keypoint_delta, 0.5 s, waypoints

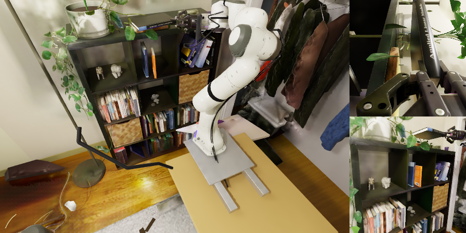R -13 392 1233, -100 2 8, -2 -100 1, 20. Camera 1211, 0 70 71, 100 0 0

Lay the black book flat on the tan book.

R480511566504468531506508530
